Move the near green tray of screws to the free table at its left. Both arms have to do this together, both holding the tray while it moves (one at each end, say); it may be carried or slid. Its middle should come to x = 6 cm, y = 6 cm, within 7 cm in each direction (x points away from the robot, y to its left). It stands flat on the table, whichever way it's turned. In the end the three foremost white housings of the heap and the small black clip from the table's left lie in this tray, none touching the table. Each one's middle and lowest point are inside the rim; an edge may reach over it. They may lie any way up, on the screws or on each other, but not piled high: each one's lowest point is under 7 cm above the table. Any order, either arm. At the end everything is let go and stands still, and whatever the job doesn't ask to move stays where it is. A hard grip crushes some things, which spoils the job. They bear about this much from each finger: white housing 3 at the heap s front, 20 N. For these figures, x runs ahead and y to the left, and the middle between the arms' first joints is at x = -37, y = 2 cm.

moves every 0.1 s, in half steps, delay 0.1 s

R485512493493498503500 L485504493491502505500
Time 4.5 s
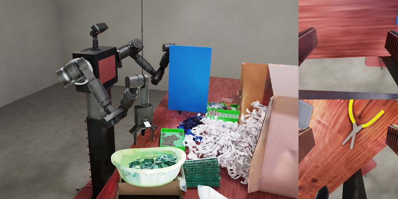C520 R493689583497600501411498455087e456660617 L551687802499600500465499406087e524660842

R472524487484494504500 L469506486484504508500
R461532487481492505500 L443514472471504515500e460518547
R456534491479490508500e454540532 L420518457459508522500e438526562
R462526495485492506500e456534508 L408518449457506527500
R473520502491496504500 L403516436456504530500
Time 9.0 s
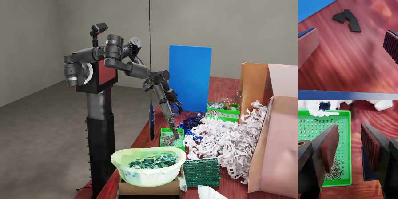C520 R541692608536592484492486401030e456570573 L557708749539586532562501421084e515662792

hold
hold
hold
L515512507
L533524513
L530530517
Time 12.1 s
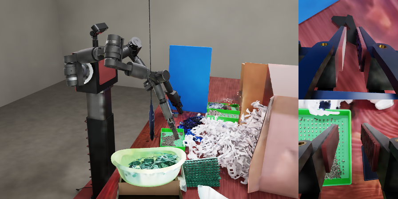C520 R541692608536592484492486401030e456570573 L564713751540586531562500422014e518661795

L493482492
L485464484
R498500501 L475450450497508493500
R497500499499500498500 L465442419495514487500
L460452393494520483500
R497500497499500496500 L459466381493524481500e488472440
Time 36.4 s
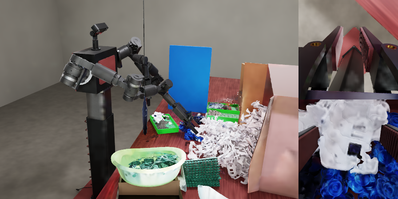C520 R583708659568570478470500405072e474626614 L500698756507598517538513408023e521658795

R500500500500500500495
R500500500500500500495
R500500500500500500495
R498500501500500500495
R500500500500500500495
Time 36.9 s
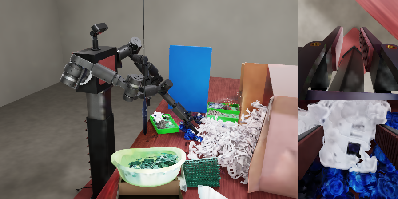C520 R583708659568570479470500405064e474626614 L500698756507598517538513408023e521658795

R500500500500500500495
R500500500500500500495
R500500500500500500495
R500500500500500500495
R500500500500500500508
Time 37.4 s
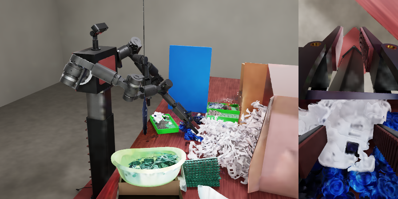C520 R583708659568570479470500405060e474626613 L500698756507598517538513408023e521658795

hold
hold
hold
R490480502
R481460505
R460430513
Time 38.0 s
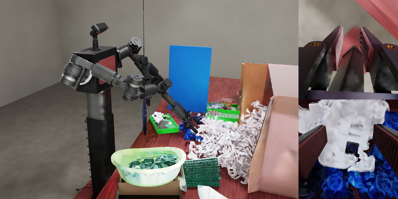C520 R580705659567571478470500405060e474624610 L500698756507598517538513408023e521658795

R443408519500496500500
R421410530500480500500
R406418535499468498500e483482421
R392444536499458498500e470496409
R379472543502452499500
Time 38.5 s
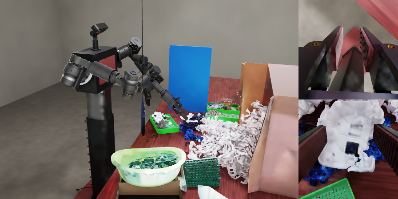C520 R559684668571570493491500400060e472618597 L500698756507598517538513408023e521658795

R376496538500454500500
R376508538500458500500
R395532533500466500500
R416552525500474500500
R446572516498484501500
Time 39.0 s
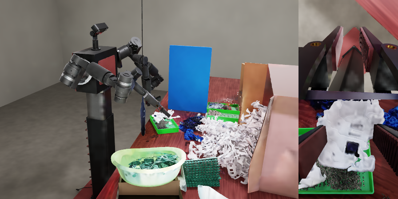C520 R529691678569570519527499404060e464619581 L500698756507598517538513408023e521658795

R472586506498492501500
R488568502
R493546498
R497522499501500502514
R498506501500500500512e506492504
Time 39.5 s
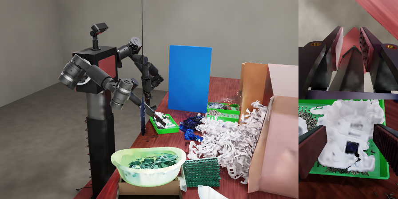C520 R526703679568570520529499404063e461624579 L500698756507598517538513408023e521658795

R500500500500500500509e506490504
hold
hold
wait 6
R495476498
R491454493
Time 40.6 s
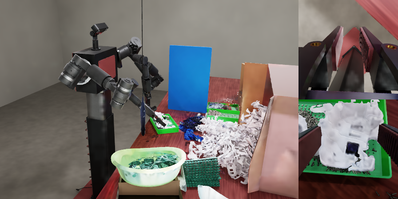C520 R525702679568571520529500404071e462618579 L500698756507598517538513408023e521658795

R499430485
R506414476
R516418475e517344500
R521434475
R512466487
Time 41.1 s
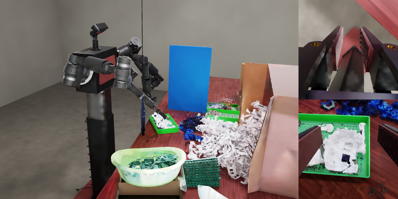C520 R527684674568570521529500404071e465595578 L500698756507598517538513408023e521658795

R505490496
hold
hold
hold
hold
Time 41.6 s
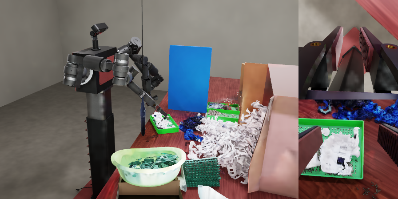C520 R527683673568570520529499404071e464592577 L500698756507598517538513408023e521658795

hold
hold
hold
hold
hold
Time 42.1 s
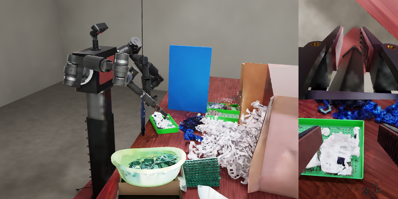C520 R527683673568570520529499404071e464592577 L500698756507598517538513408023e521658795

hold
hold
hold
hold
hold
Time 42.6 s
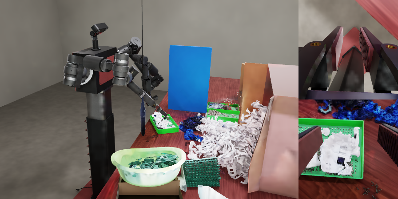C520 R527683673568570520529499404071e464592577 L500698756507598517538513408023e521658795

done
